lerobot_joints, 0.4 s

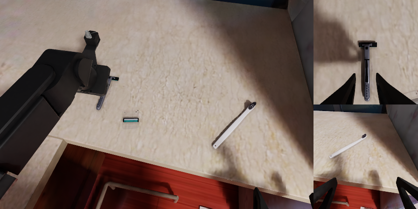R joints 4 6 -2 -106 -5 0 32, 447 -238 52, 94 -1 -33, -1 -100 3, 99. L joints 56 -9 -36 40 34 9 -60, 685 179 45, 48 -4 -88, -9 -100 0, 33. Camera 362 -8 456, 56 6 -83, 10 -100 -1
{"right_j1.pos": 4.1, "right_j2.pos": 5.8, "right_j3.pos": -2.1, "right_j4.pos": -106.2, "right_j5.pos": -4.6, "right_j6.pos": -0.1, "right_j7.pos": 31.9, "right_grip.pos": 99, "left_j1.pos": 55.9, "left_j2.pos": -8.7, "left_j3.pos": -35.6, "left_j4.pos": 40.4, "left_j5.pos": 33.5, "left_j6.pos": 9.4, "left_j7.pos": -60.4, "left_grip.pos": 33}

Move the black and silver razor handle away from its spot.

{"right_j1.pos": 4.1, "right_j2.pos": 5.8, "right_j3.pos": -2.1, "right_j4.pos": -106.2, "right_j5.pos": -4.6, "right_j6.pos": -0.1, "right_j7.pos": 31.9, "right_grip.pos": 99, "left_j1.pos": 55.4, "left_j2.pos": -7.4, "left_j3.pos": -35.8, "left_j4.pos": 35.8, "left_j5.pos": 33.6, "left_j6.pos": 8.0, "left_j7.pos": -57.3, "left_grip.pos": 34}
